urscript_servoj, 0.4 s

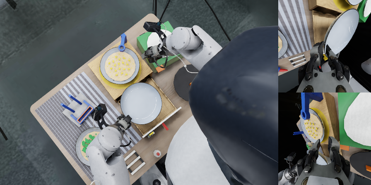R joints -78 -79 80 -104 -48 38 71, 431 -120 162, 40 43 -81, -32 -76 -56, 26. L joints 96 -69 -76 -119 41 25 -76, 276 111 154, 16 -51 -85, 5 -85 52, 4. Camera 176 135 1134, 15 -13 -98, -65 -76 0
servoj([-1.3547, -1.3823, 1.4027, -1.8074, -0.8305, 0.6594, 1.2403]) # right
rq_move(200) # right
servoj([1.6721, -1.2002, -1.3335, -2.0828, 0.7127, 0.4297, -1.3223]) # left
rq_move(247) # left

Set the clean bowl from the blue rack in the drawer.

rq_move(199) # right
servoj([1.6832, -1.2473, -1.2855, -2.0033, 0.6530, 0.4846, -1.2478]) # left
rq_move(255) # left
